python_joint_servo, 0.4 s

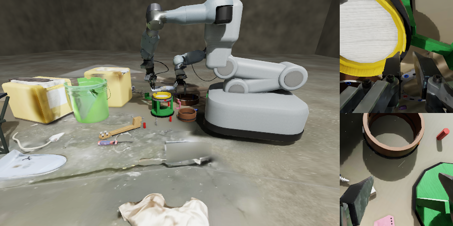R joints -58 44 -5 103 -20 13 -72, 255 -115 168, -17 53 -83, 81 56 19, 78. L joints -23 -78 92 -72 130 -29 -38, 479 -62 217, -5 -26 -97, 98 -19 0, 15. Camera 43 1275 603, 20 -89 -40, -98 -22 0
right.servo_j([-1.015, 0.766, -0.079, 1.791, -0.354, 0.233, -1.259])
right.gripper.move(0.078)
left.servo_j([-0.400, -1.357, 1.608, -1.252, 2.272, -0.501, -0.662])
left.gripper.move(0.015)

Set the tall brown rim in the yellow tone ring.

right.servo_j([-0.809, 0.912, -0.457, 1.801, -0.663, 0.283, -1.406])
right.gripper.move(0.064)
left.gripper.move(0.017)
